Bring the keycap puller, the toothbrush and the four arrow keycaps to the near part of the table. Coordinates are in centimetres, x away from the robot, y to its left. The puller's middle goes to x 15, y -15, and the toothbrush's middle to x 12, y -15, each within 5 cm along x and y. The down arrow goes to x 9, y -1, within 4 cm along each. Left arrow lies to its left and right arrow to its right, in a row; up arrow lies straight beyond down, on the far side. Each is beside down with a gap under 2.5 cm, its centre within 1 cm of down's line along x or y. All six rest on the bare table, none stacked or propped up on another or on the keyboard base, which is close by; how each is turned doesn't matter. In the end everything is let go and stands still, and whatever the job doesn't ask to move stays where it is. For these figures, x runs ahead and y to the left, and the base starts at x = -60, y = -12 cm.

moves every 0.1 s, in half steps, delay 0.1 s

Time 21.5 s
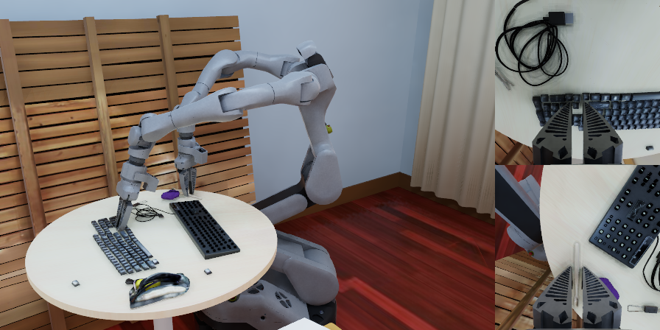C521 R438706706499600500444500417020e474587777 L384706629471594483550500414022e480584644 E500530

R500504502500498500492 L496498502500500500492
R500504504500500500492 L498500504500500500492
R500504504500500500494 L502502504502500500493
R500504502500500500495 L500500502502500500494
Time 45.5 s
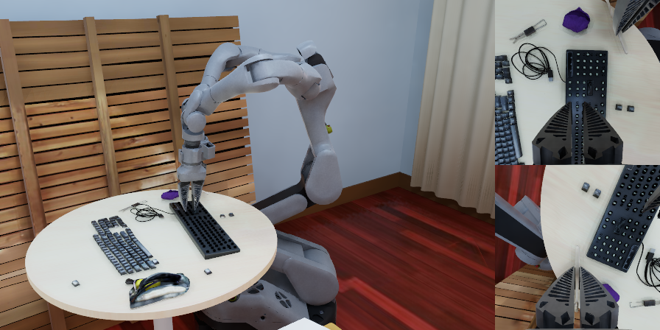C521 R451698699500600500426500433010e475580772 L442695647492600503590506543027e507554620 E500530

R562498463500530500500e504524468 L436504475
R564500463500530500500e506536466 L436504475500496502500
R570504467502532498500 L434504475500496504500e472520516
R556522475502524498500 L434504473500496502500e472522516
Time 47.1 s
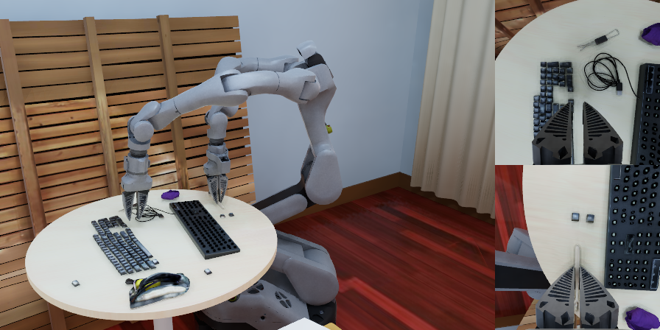C521 R470706688500600500409500459010e479594760 L397697632485599505585511551027e484571641 E500530

L488508494
L490508494
L494508494
L494506494
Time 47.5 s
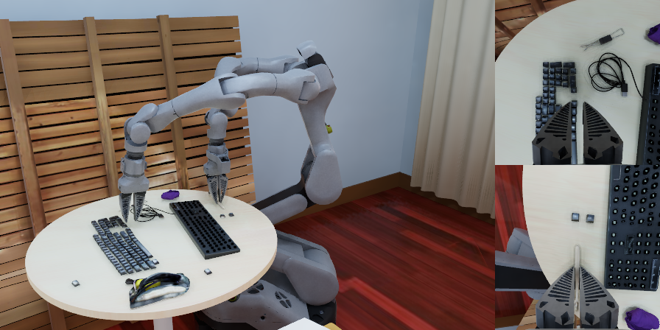C521 R469706688500600500409500459010e479594760 L394698631485599505585511551027e482574643 E500530

L494506494
L492506494
L494504496
R500500500500500500516 L498504496
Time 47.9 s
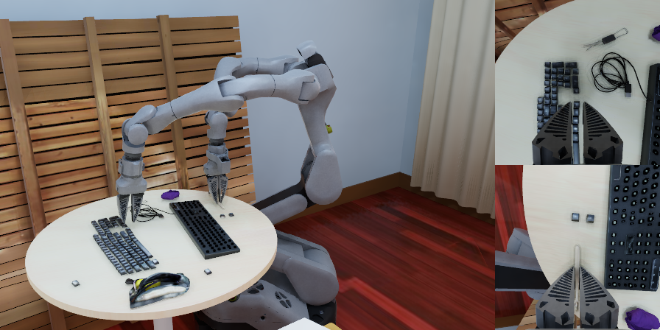C521 R470706688500600500409500459010e479594760 L392699631485599505585511551027e480576645 E500530

R500500500500500500516
R500500500500500500510
hold
hold
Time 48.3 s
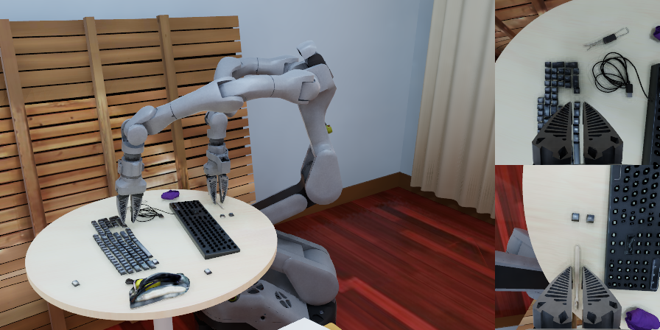C521 R470706688500600500409500459024e479594760 L392699630485599505585511551027e480577646 E500530

hold
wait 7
R500470500 L498516500500498500500
R498440500 L494532502500496500500
R494438498 L494532502
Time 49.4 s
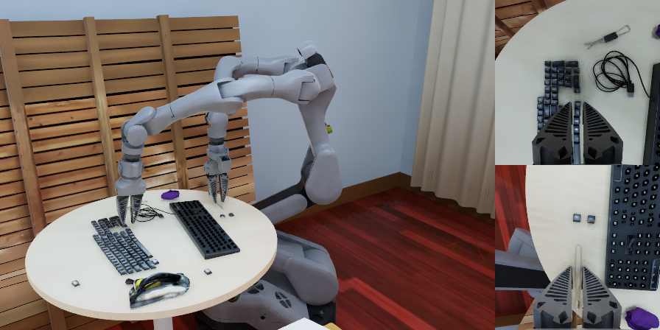C521 R470702687500600500409501459024e478592761 L392701630485599504585511552027e479579647 E500530

R470448500494510502500 L498524504
R454450498488518502500 L502518504
R434466499486524504500 L502514504
R426484499484528504500 L498510502
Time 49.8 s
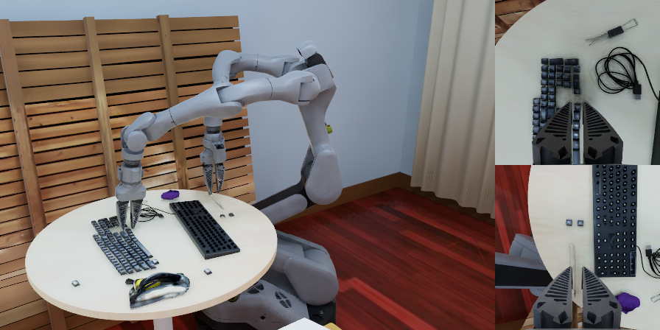C521 R462693687498600494405496468024e477588766 L392705630485599504585511552027e478583649 E500530

R428496497482528502505e490512540 L498504502500498500495
R428498499482528502505e492510538 L500502504500498500495
R422496497484528504500 L502502502500498500492
R426496495482528502500 L500500502502500500492
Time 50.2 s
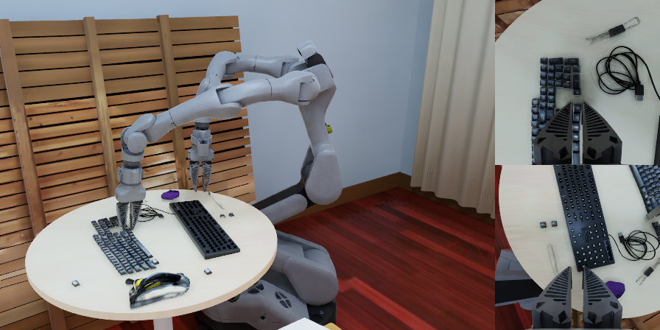C521 R448693686494598483401491488028e475591773 L392706630485599503585511552020e478584649 E500530

R430498495482528502500 L500500500502500500492
R428498497482528502500 L500500502500498500494
R430498495482528502505 L500500504500500500494
R428498495482528502505 L500500500500500500495
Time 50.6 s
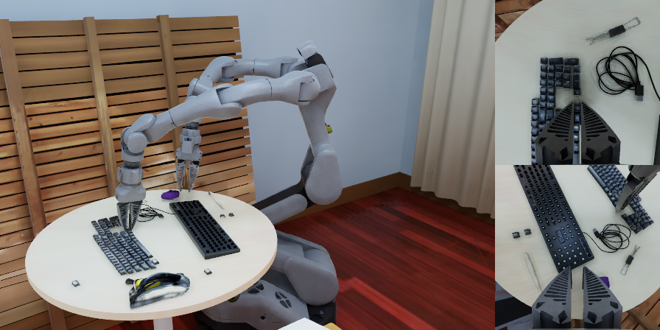C521 R433692685487595472401489508030e474597779 L391706630485599504584511553014e478584649 E500530

R430500495482528502500e502520522 L500500500500500500495
R428500495482528502500e502520520 L500500500500500500506
R424498497482526504500
R428498495482526502500
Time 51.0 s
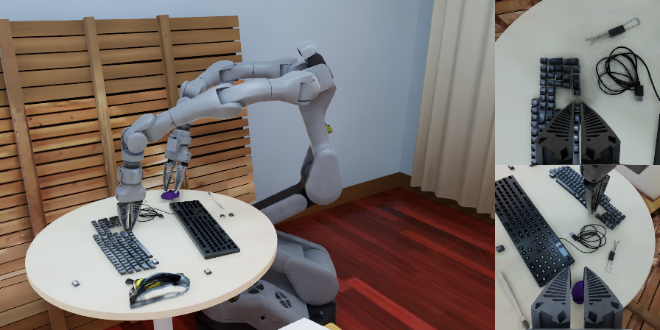C521 R418692684479591464405489528032e475602782 L391706630485599504584511553014e478583649 E500530

R428498495482528502505 L500480500
R428498495480528502505 L500462500
R430500497480526502500 L498452498
R432500497484526502500 L498458496
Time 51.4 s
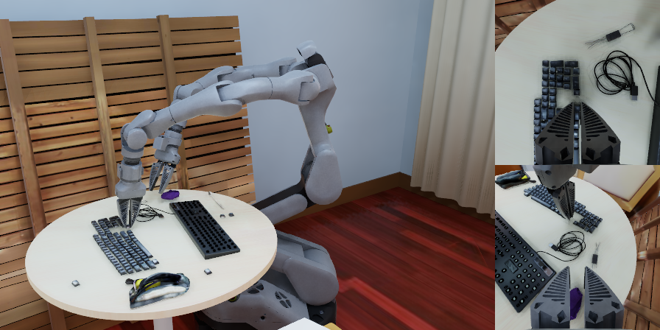C521 R404692683470585457412492547036e476608783 L392701631485599504585510552014e479580648 E500530

R456498498490516500500 L498472494
R468498494490512500500 L500488492
R464496492488514502500e508526492 L502498494
R464500494490514502500e508526490 L502500494
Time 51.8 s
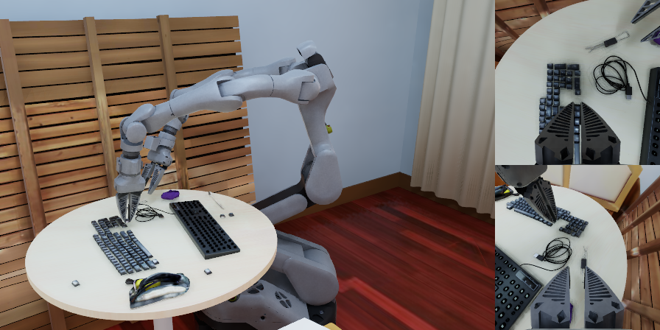C521 R395692683464582455418496557036e477612782 L391697631485599505585510552014e480577647 E500530

R472506500494510500500 L500498492
R480500498496506502500 L500498492
R484498496 L500500494
R486502498498502502500
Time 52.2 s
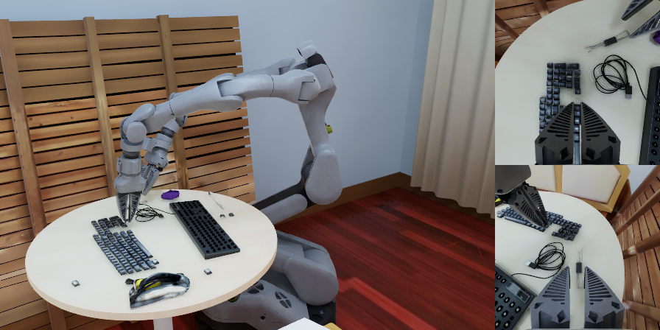C521 R391693683462580455421497561036e478615780 L392697631485599504584511553014e480577647 E500530

R486504498
R490506498498502500500
R492506498
R492508500
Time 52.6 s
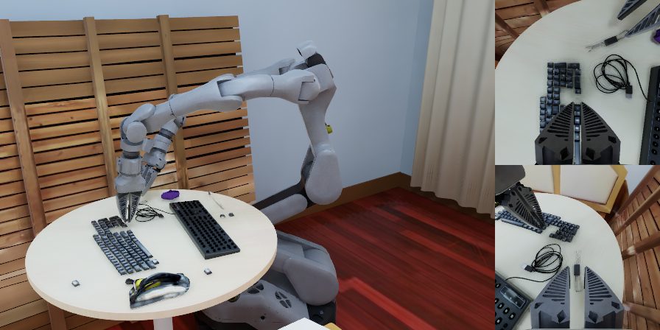C521 R389694683461580454422498563036e479615779 L391697631485599504584511553014e480577647 E500530

R492508500498502500500
R494506500
R496502500
R496498498
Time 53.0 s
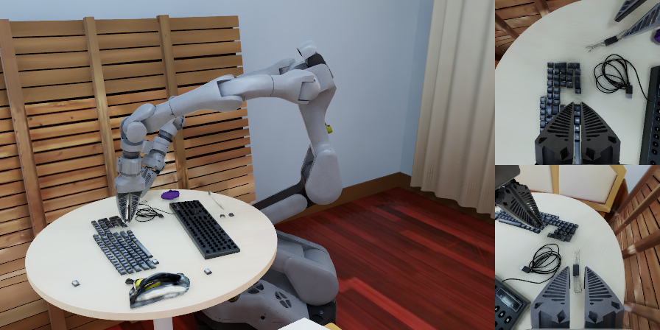C521 R388696683461580454423498563036e479616778 L391697630485599504584511553014e480577647 E500530

R498498498
R498496500
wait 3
R494518492500498498495 L528492508
R490540482502496496495 L556486515500502498500
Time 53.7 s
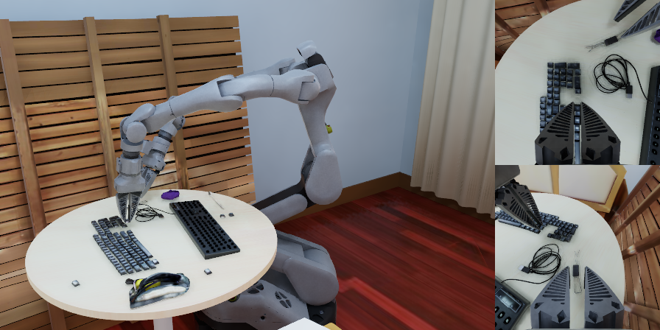C521 R387696682461580453422499563034e480616776 L394698630485599503585511552014e481574645 E500530

R494542482502496496500 L550476518
R500524486 L548482518502502498500
R500520494 L560490521500504498500
R502522500 L566492523500504498500
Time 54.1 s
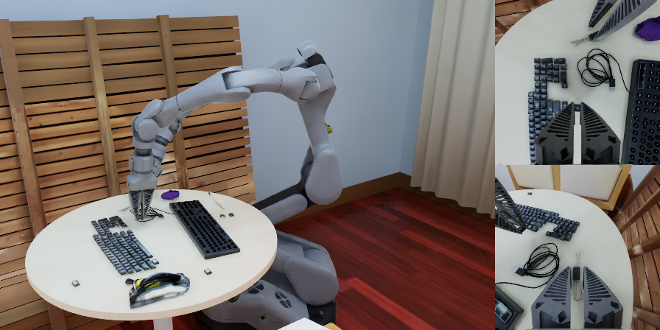C521 R386702680463580453421500562031e481617769 L406696633488599502586509550014e488566635 E500530

R504518500 L566490525500504498500
R504512500 L566490525500504498500
R502510500 L566492525500504498500e542486456
R502508502 L566492525500504498500e542492456
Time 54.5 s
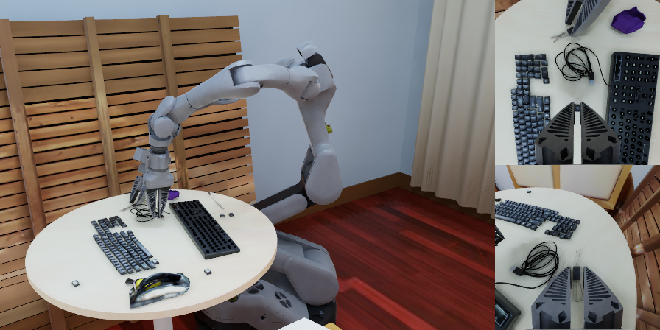C521 R386704680463580453421500562031e482618768 L420696637490599501588508547014e496560627 E500530

R502508502 L568496521500502496500
R502508502e504502490 L566494521500504498500
R502506502 L566494521500504498500
R506506500 L566492523500504498500
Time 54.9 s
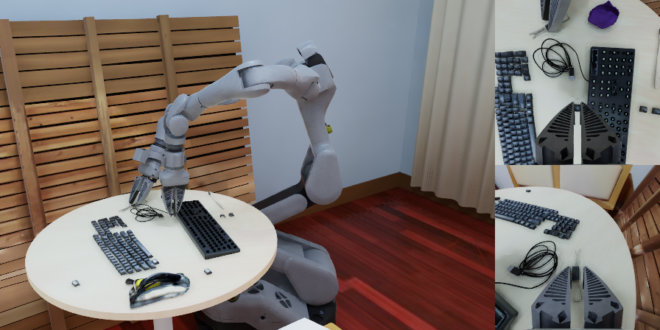C521 R386705680463580453421500562031e482618767 L436696641493600501590506544014e504559620 E500530

R504504500 L564492521500504498500
R504504500 L566494523500504498500
R502502502 L566494523500504498500
L566494525500504496500e532508474
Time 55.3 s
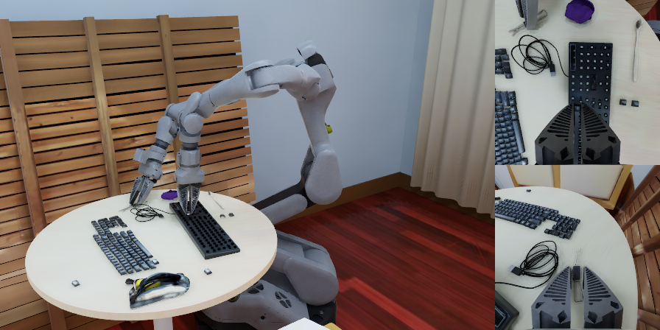C521 R386705680463580453421500561031e482619767 L449696644494600500591505541014e510558616 E500530

L566494525500504496500e532508478
L570498521498504496500
L568496521
L568496523500504498500
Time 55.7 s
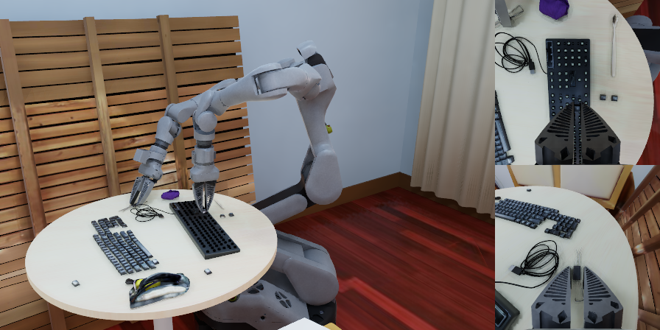C521 R386705680463581453421500561031e482619767 L463696648497600498592504539014e516559612 E500530

L570496523500506496500e524490492
L566496523e518484498
L556494523498504500500
L556500521498506500500
